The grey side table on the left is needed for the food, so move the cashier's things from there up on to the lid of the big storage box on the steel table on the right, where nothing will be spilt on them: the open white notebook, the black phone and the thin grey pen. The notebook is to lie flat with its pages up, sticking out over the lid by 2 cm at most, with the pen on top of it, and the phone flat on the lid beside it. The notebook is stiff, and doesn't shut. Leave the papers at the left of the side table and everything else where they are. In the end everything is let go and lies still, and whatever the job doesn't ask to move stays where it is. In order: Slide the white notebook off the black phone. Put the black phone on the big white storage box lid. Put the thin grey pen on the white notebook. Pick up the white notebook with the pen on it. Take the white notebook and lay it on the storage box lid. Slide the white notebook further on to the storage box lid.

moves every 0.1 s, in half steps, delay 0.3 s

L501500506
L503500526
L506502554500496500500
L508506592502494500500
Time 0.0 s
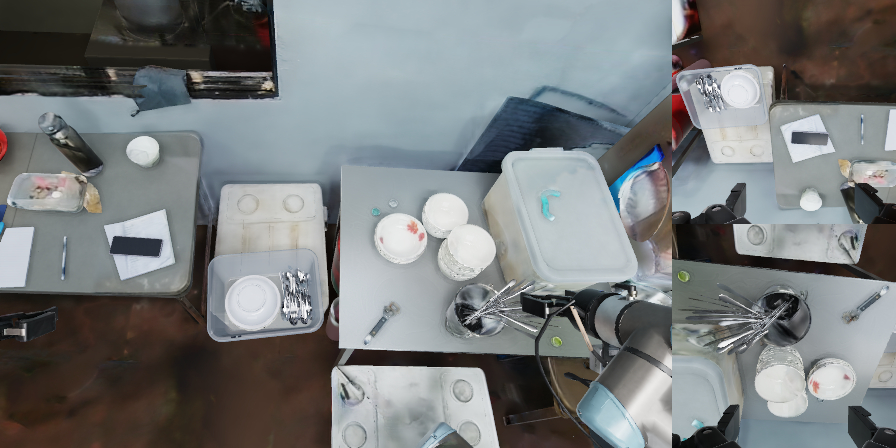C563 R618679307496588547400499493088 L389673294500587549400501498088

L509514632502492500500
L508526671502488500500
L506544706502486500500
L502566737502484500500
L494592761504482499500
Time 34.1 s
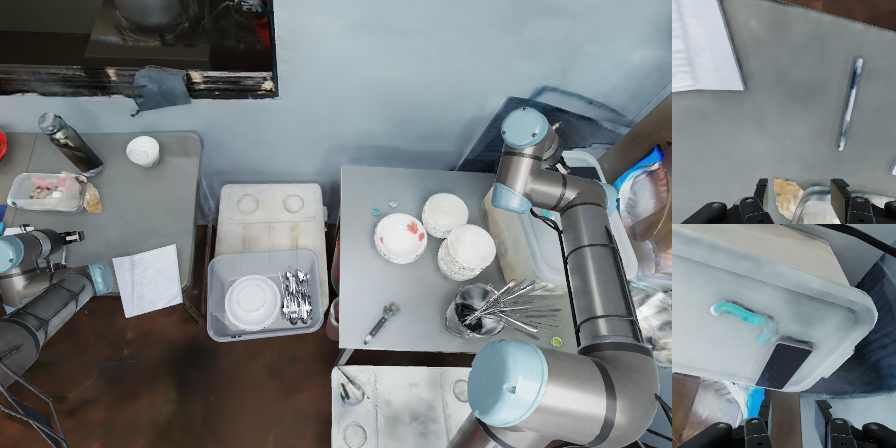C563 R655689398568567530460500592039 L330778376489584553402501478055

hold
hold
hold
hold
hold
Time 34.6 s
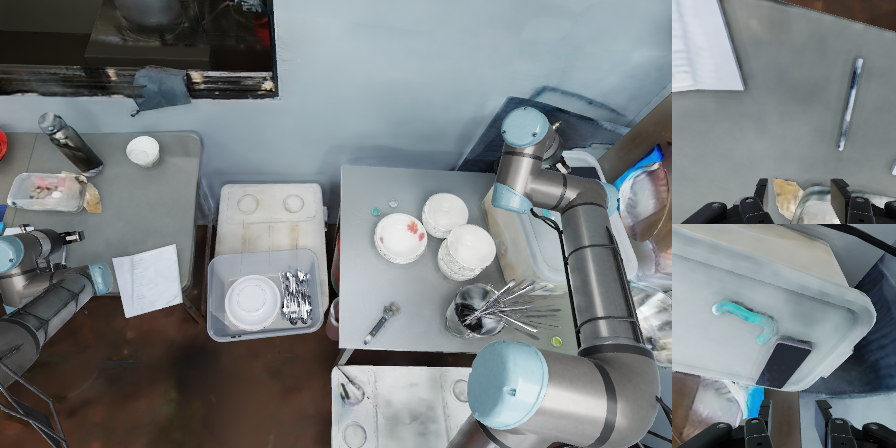C563 R655688397568567530460500591039 L330778376489584553402501478055

R496502501502500500500
R481506505507498503500
R456512514514496508500
R423516522523492512500
R388522530532488519500
R354526534541484523500
R319528534548480530500
R288528530553476535500
R260524521558470542500
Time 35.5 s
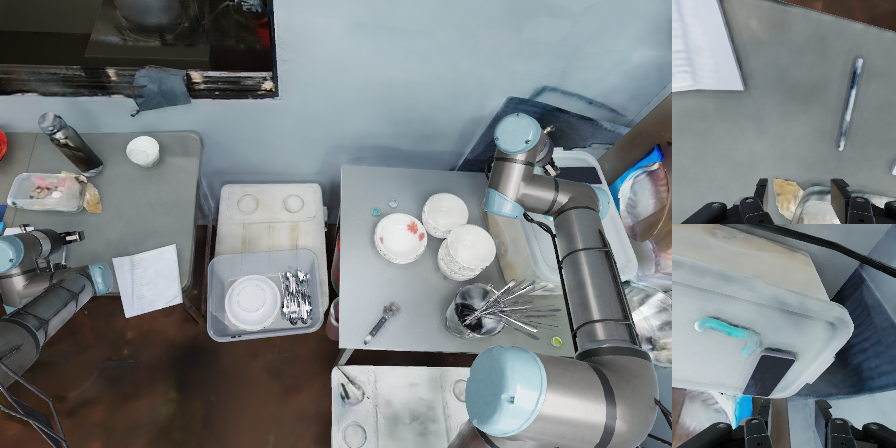C563 R647690399564567537457491590039 L330778376489584553402501478055

R233518507561466548500
R289512501547472538500
R274506484548470542500
R258500464549466548500
R227494437553460556500
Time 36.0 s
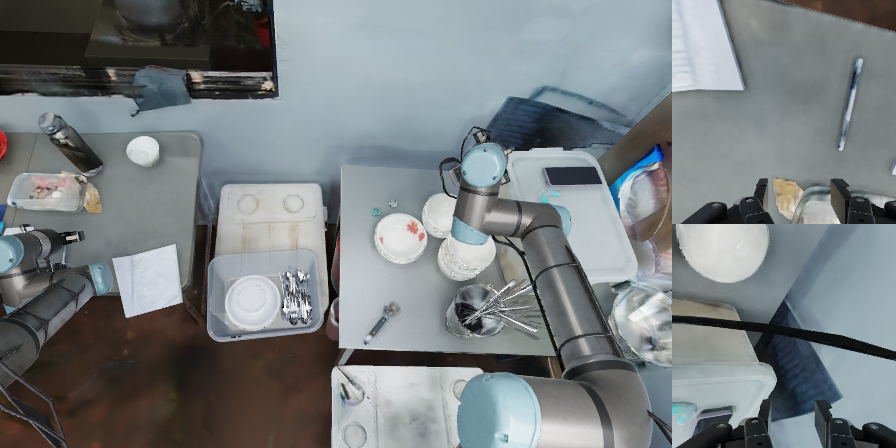C563 R615694404545564563451459577039 L330778376489584553402501478055

R279492444541466546500
R264486418541462548500
R257478391540456552500
R307482409532464541500
R291476379533458547500
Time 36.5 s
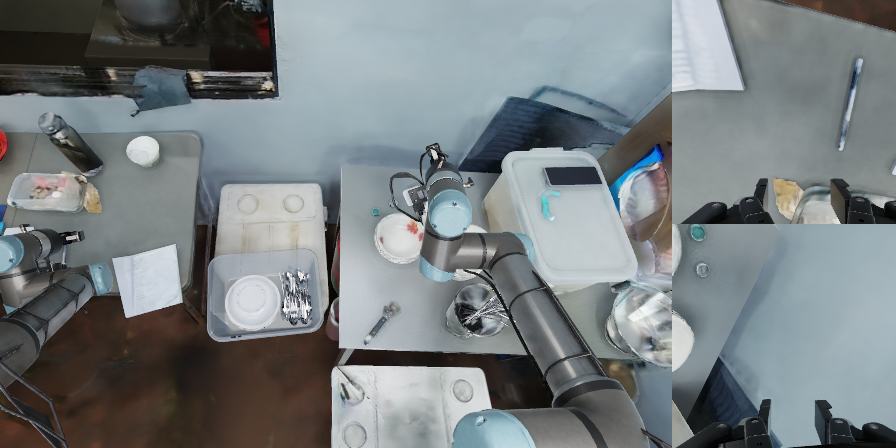C563 R580695399517553583453430554039 L330778376489584553402501478055

R284470350531454549500
R329474374525462540500
R318470346526456542500
R320468321524452544500
R358474353519462535500
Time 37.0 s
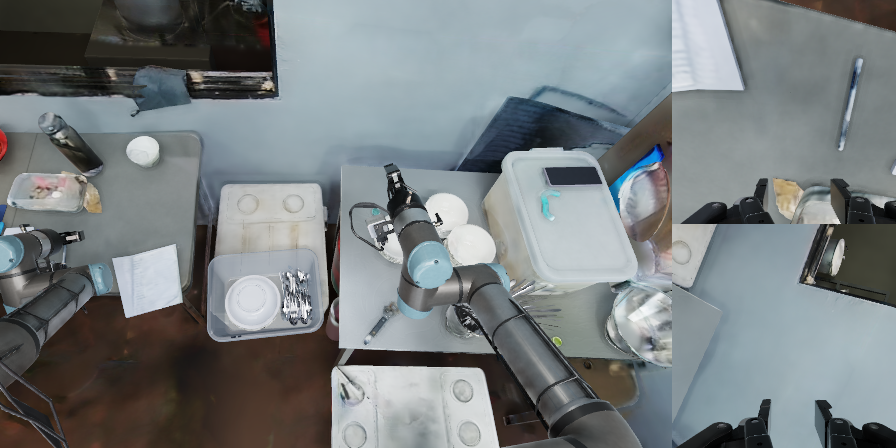C563 R548692383488538592464412531039 L330778376489584553402501478055

R355470327519458537500
R360470310519456537500
R363468291517452540500
R371468281517450538500
R389470288514452534500
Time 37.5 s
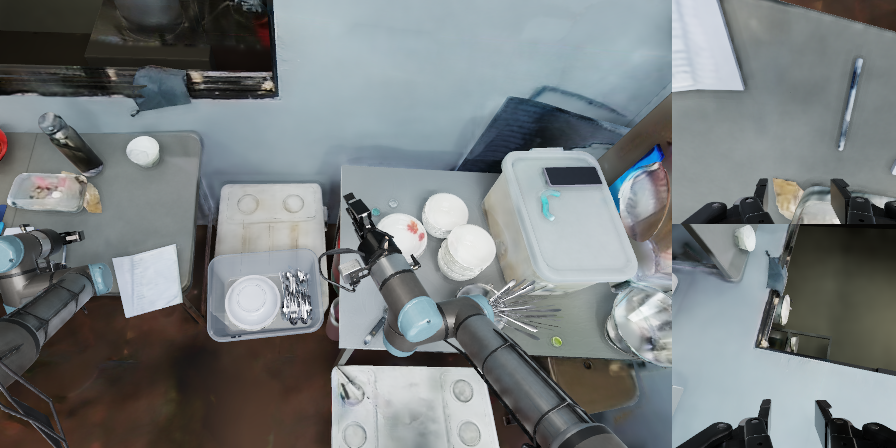C563 R523687359462522590478403514039 L330778376489584553402501478055

R411474309511458528500
R433480341508466523500
R455486382507474517500
R472492424504484511500
R484496456503490506500
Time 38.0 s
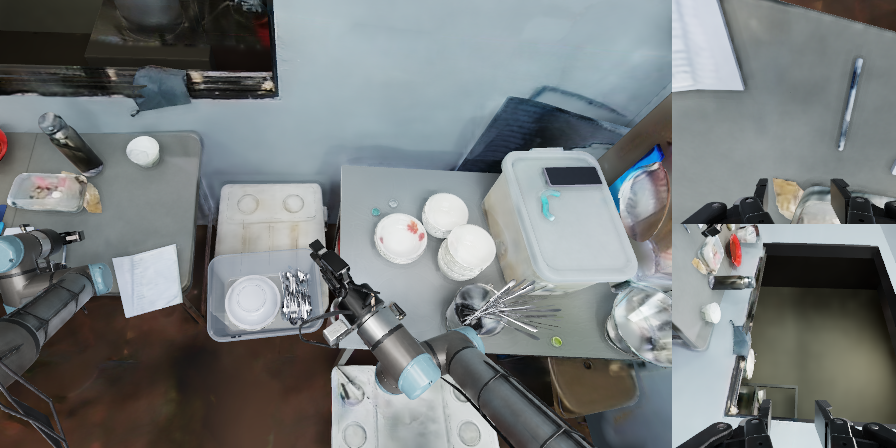C563 R505683329439506579494400503039 L330778376489584553402501478055

R492498477
R496498489
R497498494
R497498496
hold
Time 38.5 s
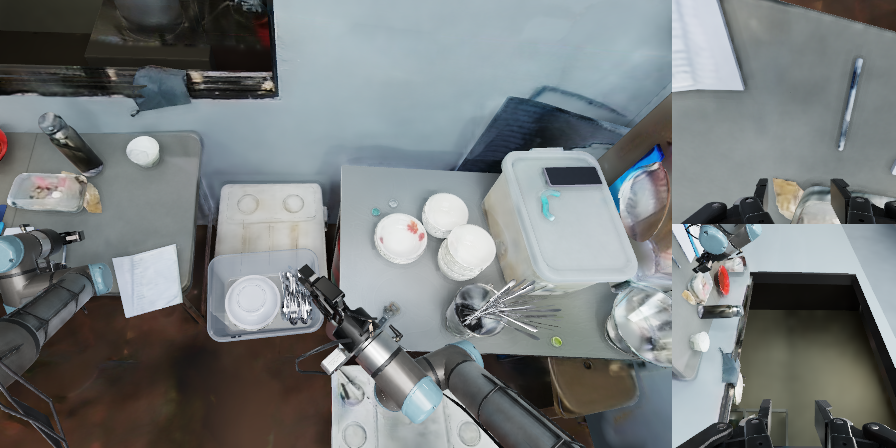C563 R501682317432500573500400500039 L330778376489584553402501478055

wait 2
L476530500500502500500
L422602494
L371674482500504500500
L381662481
L386660474
L423610479
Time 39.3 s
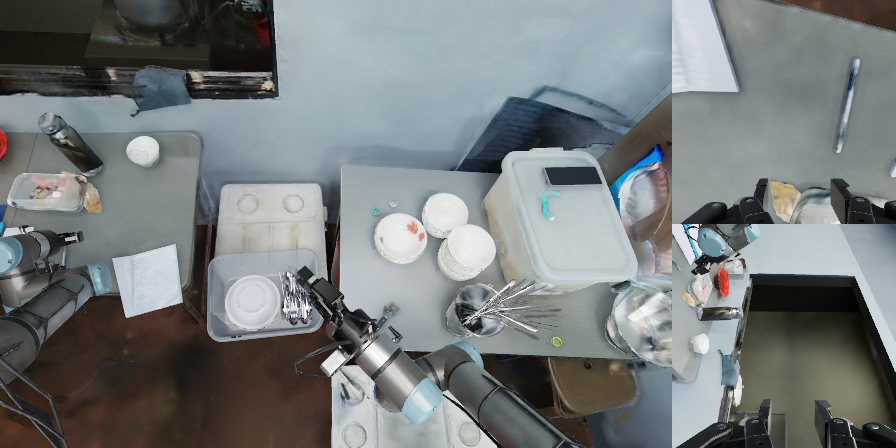C563 R500681317431500573500400500039 L327781376489584553402501478055

L450572484
L472542491
L487522496
L493512497
L498506498
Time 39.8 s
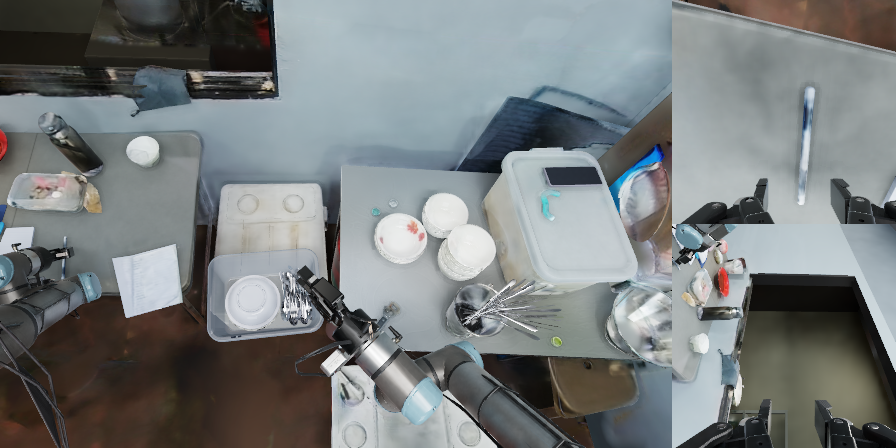C563 R500681317431500573500400500039 L312802373490584553402501480055

hold
hold
L502496502
L502496502
L502496502
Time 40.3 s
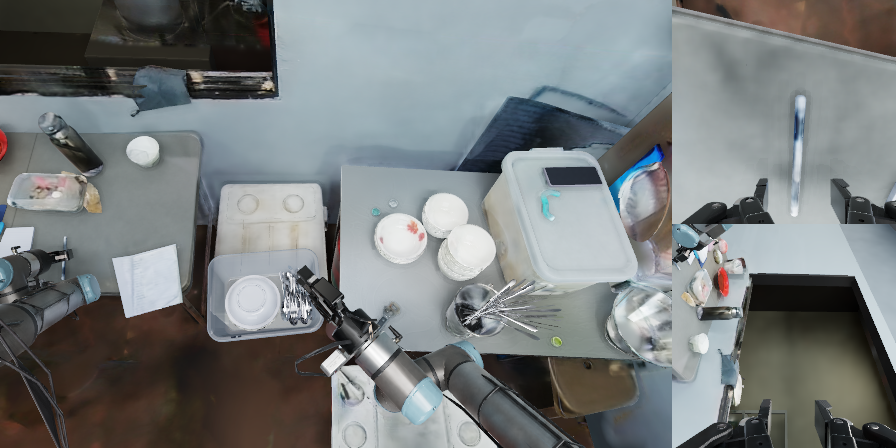C563 R500681317431500573500400500039 L311804373490584553402501480055

L502496502
L502496502
L500496502
hold
hold
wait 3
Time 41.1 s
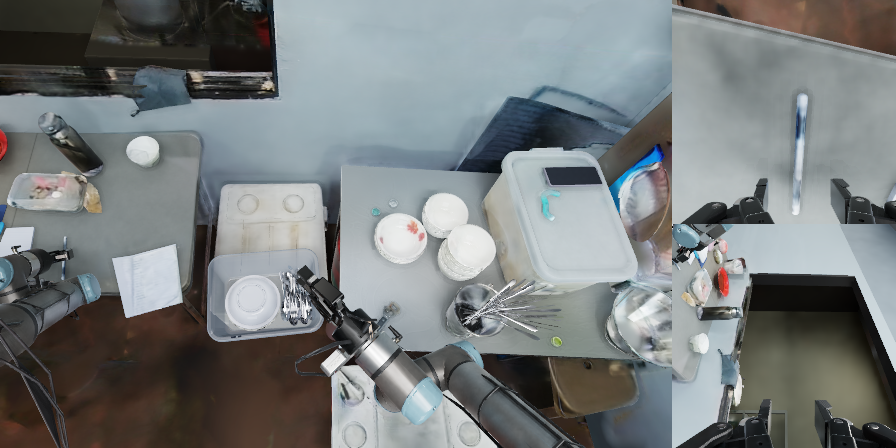C563 R500681317431500573500400500039 L311804373490584553402501480055

L500512500500502500481
L500524500500502500481
L500534502500502500481
L500544502
L500542500500500500490
L500532500500500500465
L500522500500500500464
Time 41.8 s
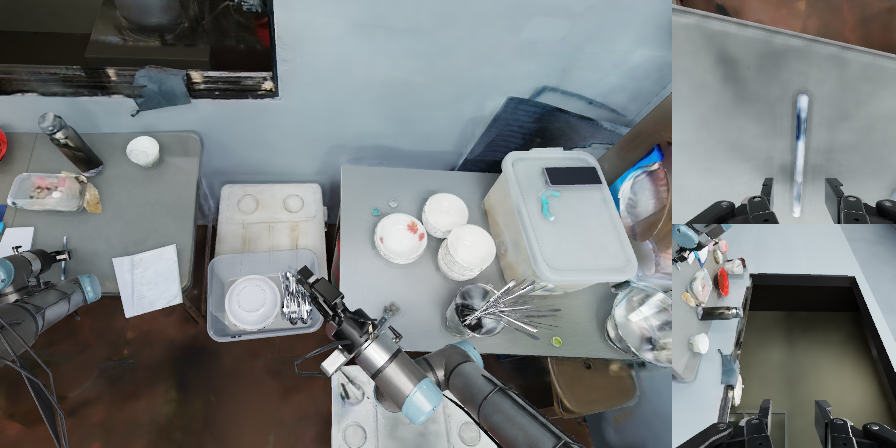C563 R500681317431500573500400500039 L311805373490584554402501480041

L500514500500500500464
L500510500
L500508498500500500475
L500506498500500500490
L500506498500500500493
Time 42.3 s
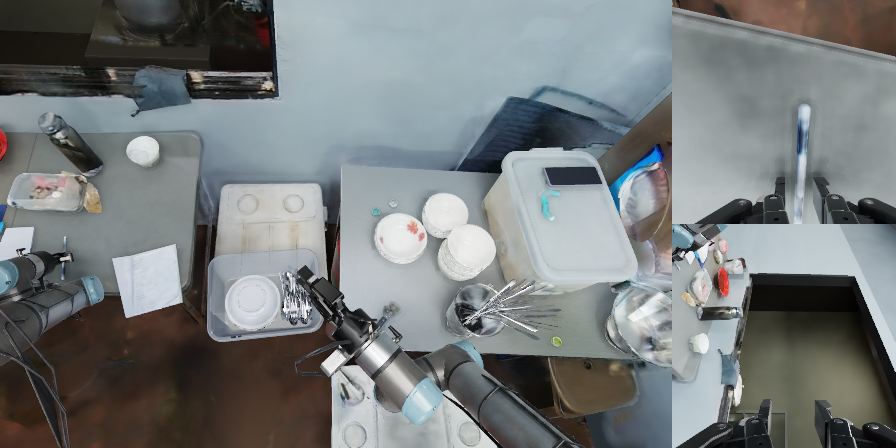C563 R500681317431500573500400500039 L311809373490584554402501480018

L500506498500500500493
L499506496498500500493
L501506496
L501506496
L501506496
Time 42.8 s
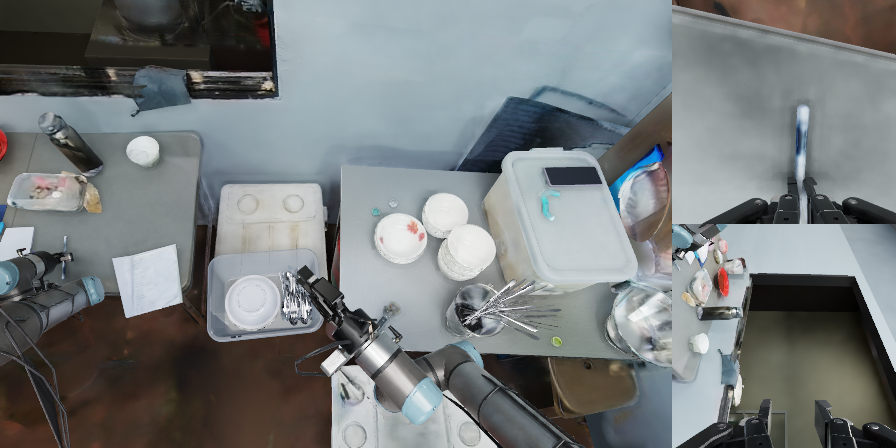C563 R500681317431500573500400500039 L311809374490583554402501480007

L501506496
L501486496
L501466496
L501446496
L500426498
L500438500
L500454500
L500472498
L500484498
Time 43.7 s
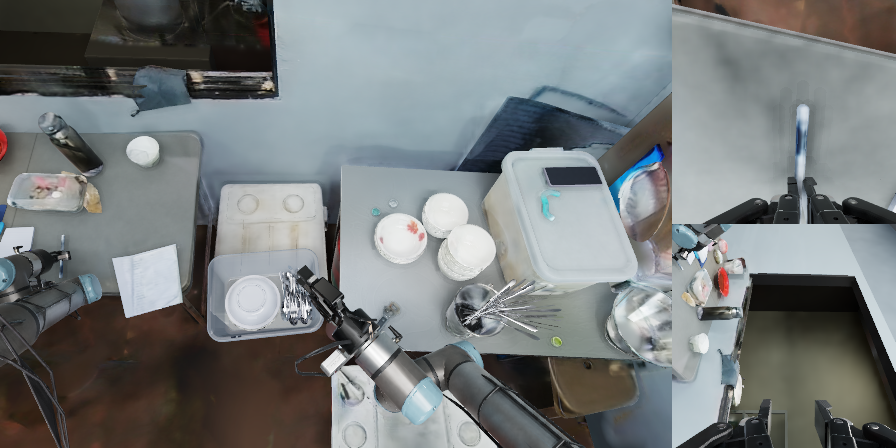C563 R500681317431500573500400500039 L311805373490584553402501480007

L502490498
L502494498
L500496500
hold
hold
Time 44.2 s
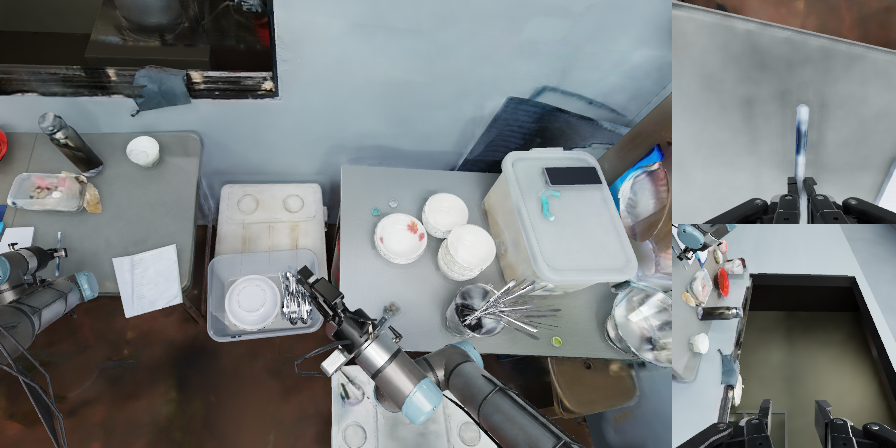C563 R500681317431500573500400500039 L311800373490584553402501480007

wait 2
L520504500
L577510498
L655520491
L735526474498500498493
L705522474
L741522451
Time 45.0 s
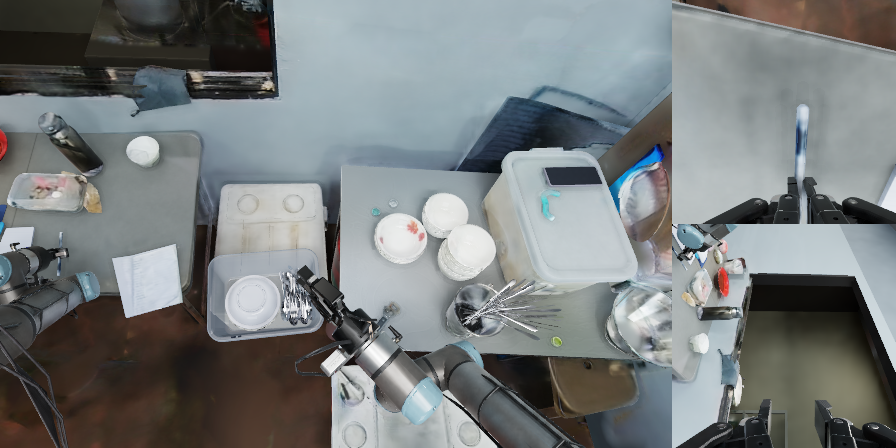C563 R500681317431500573500400500039 L314800373490584553402500481007

L755516428
L706510435
L707504418502500500493
L682498415
L651496422
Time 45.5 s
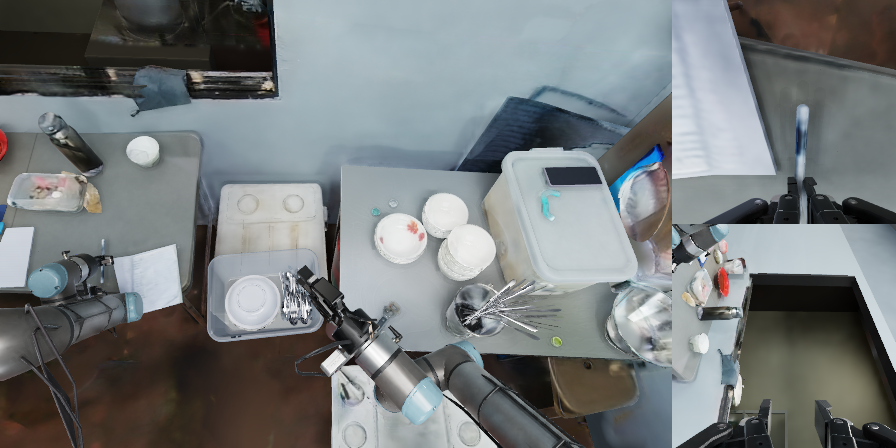C563 R500681317431500573500400500039 L348804368490585552402501481007

L606496443
L564498462
L533498480
L516500489
L507500495
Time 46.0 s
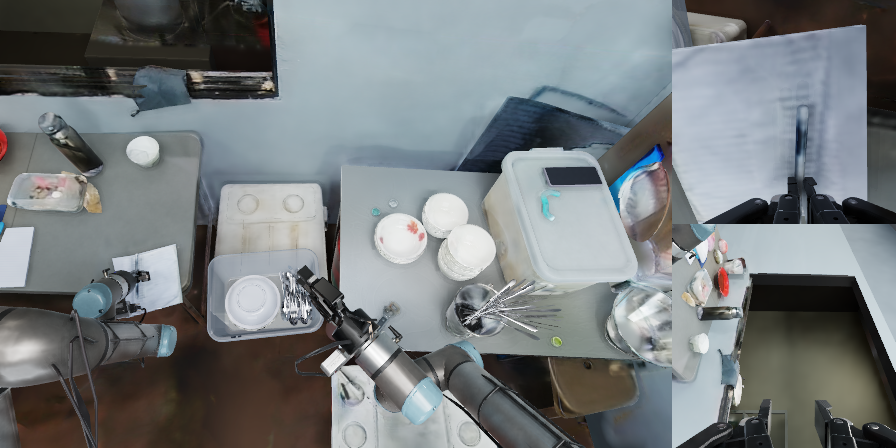C563 R500681317431500573500400500039 L373804357490584553402501481007

L504500497
hold
hold
hold
hold
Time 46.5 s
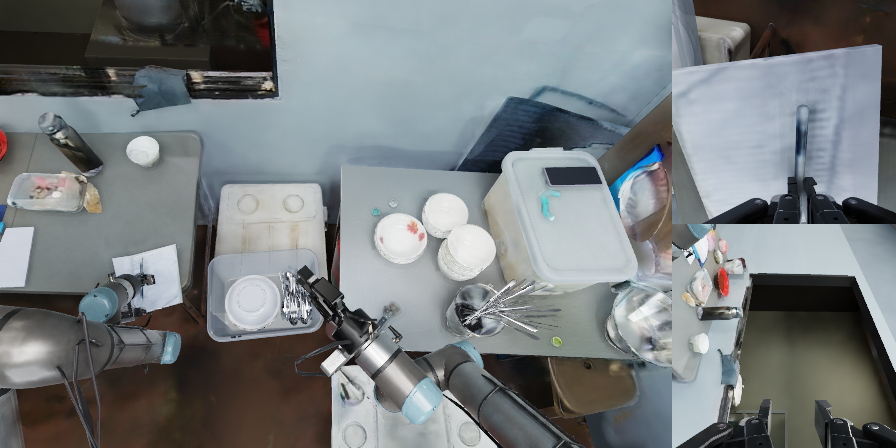C563 R500681317431500573500400500039 L376803355490584553402501481007

L498512500
L496524499
L493536497
L493540495
L495532495500500502528
L495522497500500502528
L498514498500500502528
L498508498500500500528
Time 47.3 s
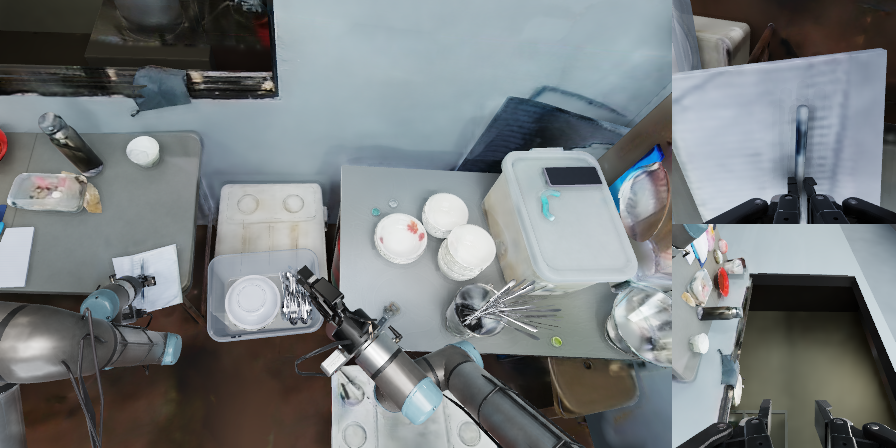C563 R500681317431500573500400500039 L376806355490584553402501481007

L500506500500500500522
L500504500500500500505
hold
hold
hold
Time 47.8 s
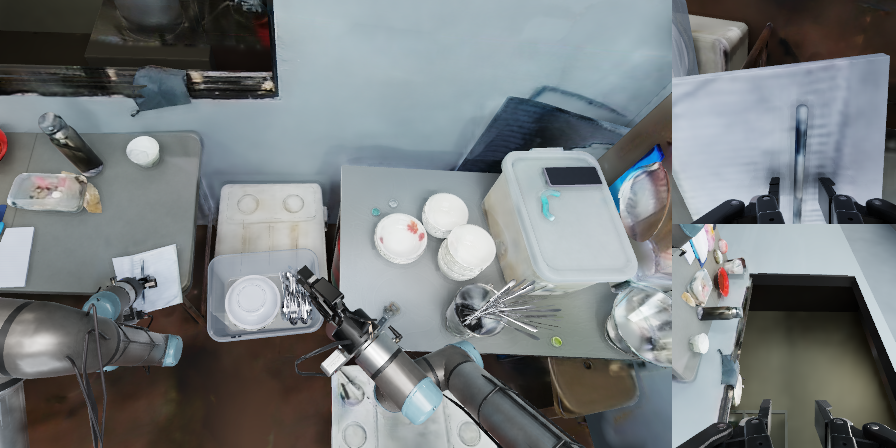C563 R500681317431500573500400500039 L376808355490584554402501480035

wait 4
L500486498
L500474498
L500450486501504508500
L500430476505506515500
L500424455509512527500
L501422439511514539500
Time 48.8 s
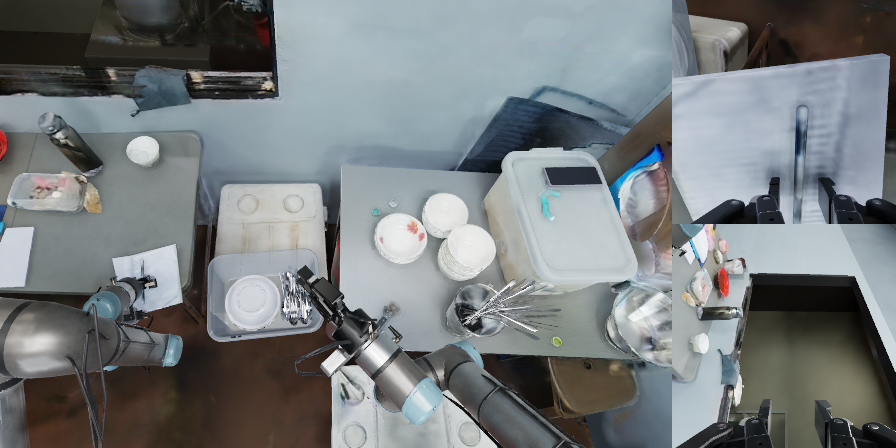C563 R500681317431500573500400500039 L376808355490584554402501480035

L501426427514518546500
L499428417515520552500
L499432413516520554505
L498432411516522556505
L498432409516522558506
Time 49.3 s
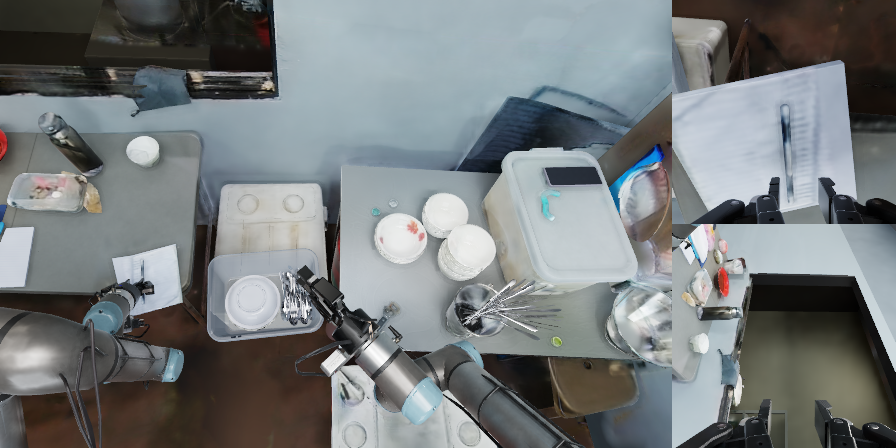C563 R500681317431500573500400500039 L376797348481579558402487486035

L500432409516522558506
L500436407516522558505
L500434407516520558500
L498436409516520556500
L499438413516520554500
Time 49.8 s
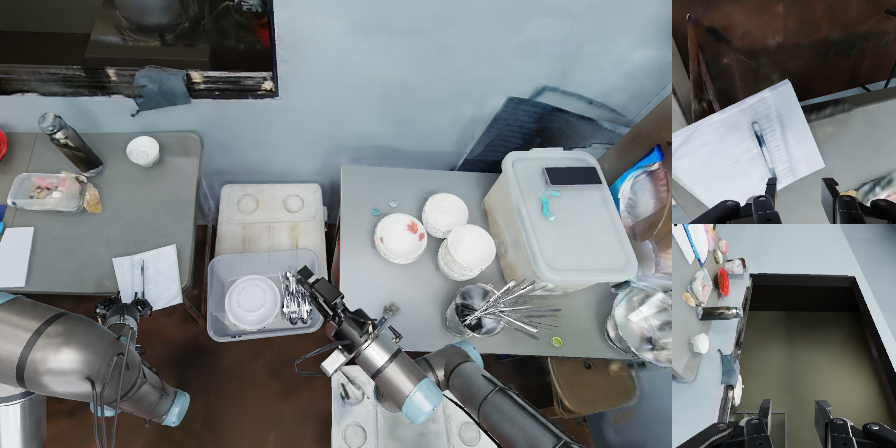C563 R500681317431500573500400500039 L376788336468568566408462494040

L499448427512516545500
L500456441510514535500
L499470462506508523500
L498482476504506513500
L500490488501502508500
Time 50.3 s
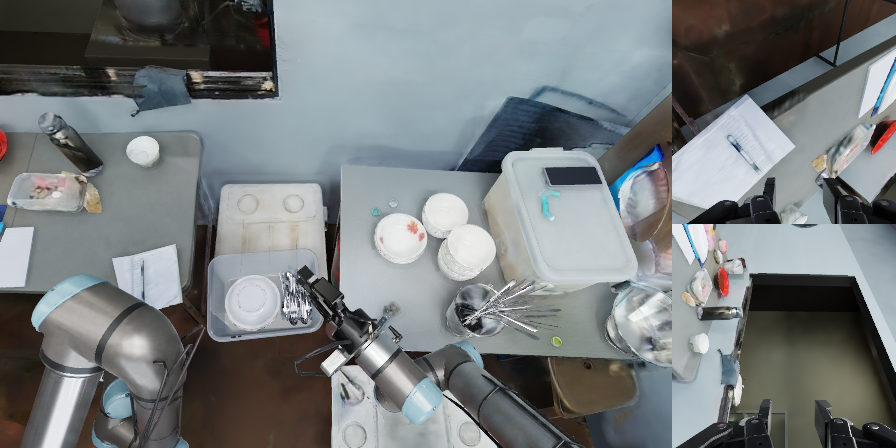C563 R500681317431500573500400500039 L376779322458549576423436499042

L499494494
L499498496
hold
hold
hold
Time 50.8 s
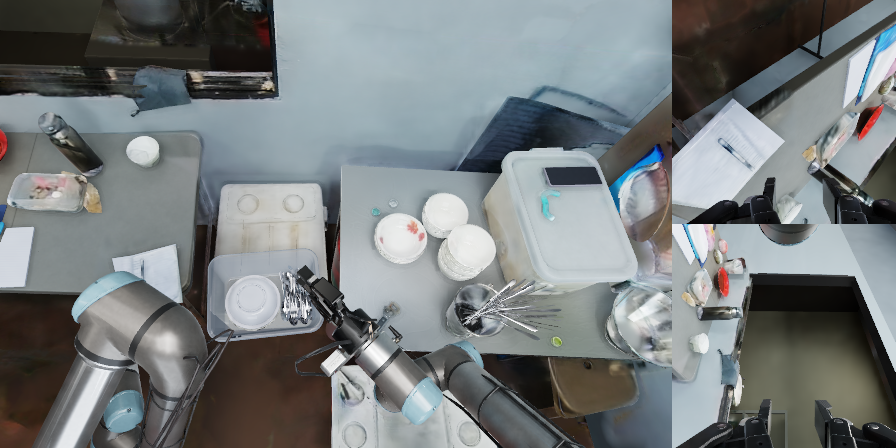C563 R500681317431500573500400500039 L376776318456544578429430500042

hold
L502500502
L508502509501504504500
L516506520503508508500
L524510532504514513500
L534514543507518519500
L541520549509522525500
L546526555512526530500
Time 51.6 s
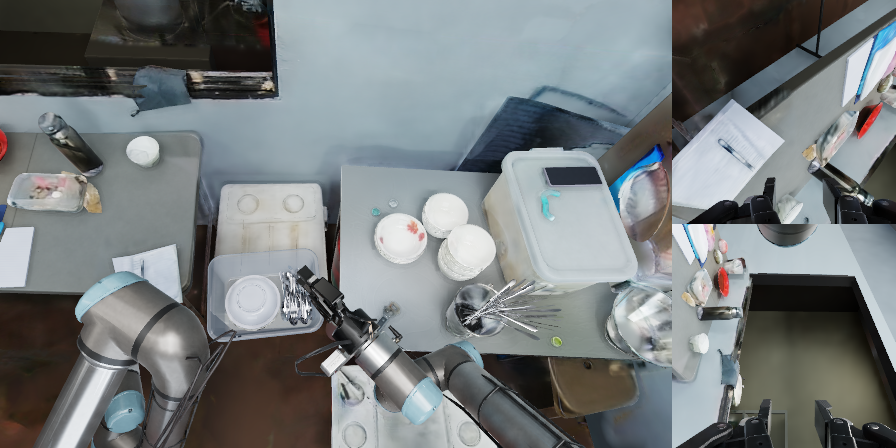C563 R500681317431500573500400500039 L376776319456543579430429501042

L549532556513528536500
L550536554514528542500
L549542548516528546500
L546548539517526550500
L540554529519524551500
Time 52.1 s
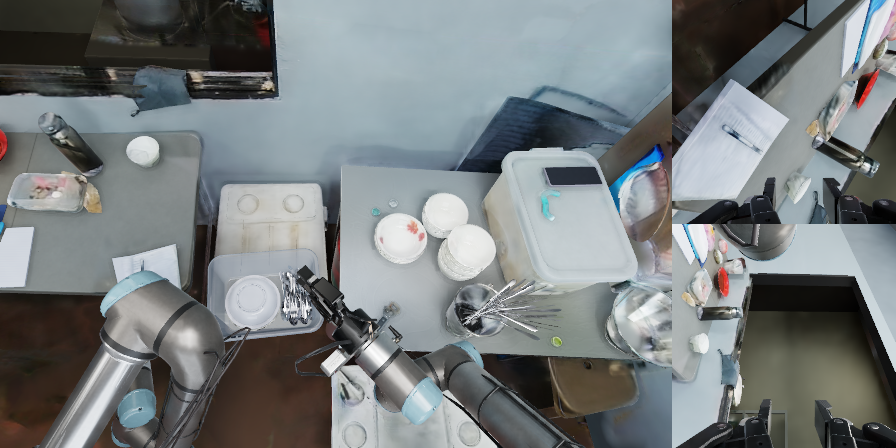C563 R500681317431500573500400500039 L382779326461534585440420505042

L534558518519520551500
L526562508519516551500
L518564497519512551500
L512566488519510549500
L504564479518506545500
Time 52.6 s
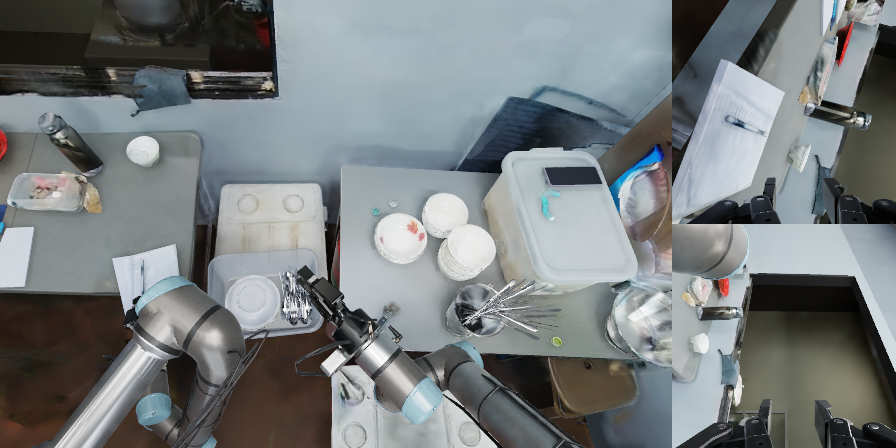C563 R500681317431500573500400500039 L389786332467517593463407504042

L499562474518504542500
L495558472515502536500
L491552473512500532500
L491544475510498525500
L493532481507498519500
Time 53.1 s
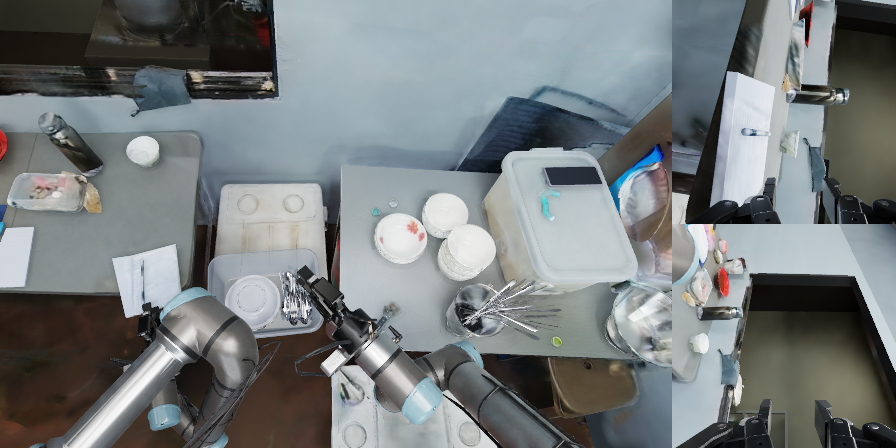C563 R500681317431500573500400500039 L391796330469500595487401496042

L494522487506498511500
L497512492503500508500
L497506496
hold
hold
